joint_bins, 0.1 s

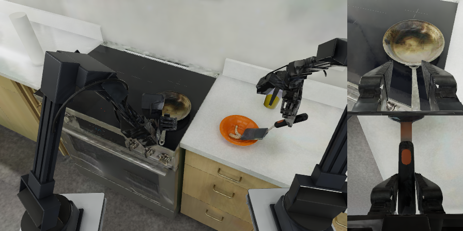R joints -11 16 22 -14 56 -61, 335 -416 184, -14 -18 -97, 83 -55 -2, 26. L joints -47 30 39 -48 -51 19, 403 53 163, 89 -10 -44, -12 -99 0, 45. Camera -199 24 795, 68 -3 -73, -3 -100 1

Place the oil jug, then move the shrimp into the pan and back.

125 125 129 130 128 126 0 128 128 128 128 128 128 179
